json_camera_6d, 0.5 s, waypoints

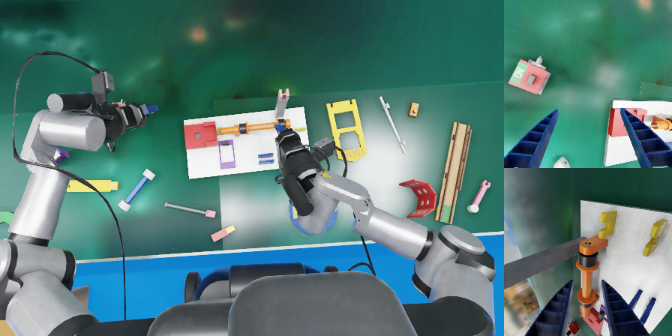R 63 -89 1020, -25 -56 79, 11 79 60, 38. L -286 -134 999, 25 -23 94, 90 -30 -31, 83. Camera 1071, 0 -15 -99
{"right": {"position": [0.063, -0.089, 1.020], "rotation": [0.961, -0.240, 0.136, 0.113, 0.794, 0.597], "gripper": 0.038}, "left": {"position": [-0.286, -0.134, 0.999], "rotation": [-0.352, -0.926, -0.136, 0.903, -0.298, -0.308], "gripper": 0.083}}

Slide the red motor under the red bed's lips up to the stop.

{"right": {"position": [0.063, -0.089, 1.020], "rotation": [0.961, -0.239, 0.137, 0.112, 0.793, 0.598], "gripper": 0.039}, "left": {"position": [-0.369, -0.137, 1.028], "rotation": [0.166, -0.919, -0.358, 0.977, 0.203, -0.068], "gripper": 0.083}}
